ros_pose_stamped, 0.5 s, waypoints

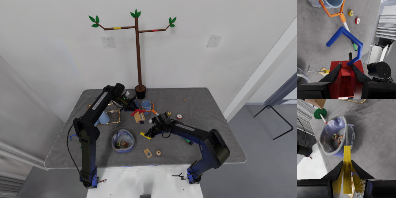R 247 -26 118, 3 78 -63, 66 -49 -57, 14. L 379 37 234, -7 -73 -68, 7 -69 72, 16. Camera -125 -22 880, 68 -3 -73, -4 -100 1
right_pose: {position: {x: 0.2472, y: -0.0262, z: 0.1185}, orientation: {x: -0.846, y: -0.312, z: -0.164, w: 0.400}}
right_gripper: {position: 0.0137}
left_pose: {position: {x: 0.3791, y: 0.0367, z: 0.2338}, orientation: {x: 0.917, y: 0.019, z: -0.044, w: 0.395}}
left_gripper: {position: 0.0164}

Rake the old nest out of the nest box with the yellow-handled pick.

right_pose: {position: {x: 0.2640, y: -0.0423, z: 0.0977}, orientation: {x: -0.837, y: -0.382, z: -0.238, w: 0.311}}
right_gripper: {position: 0.0000}
left_pose: {position: {x: 0.4016, y: 0.0135, z: 0.2062}, orientation: {x: 0.905, y: 0.049, z: -0.099, w: 0.411}}
left_gripper: {position: 0.0000}
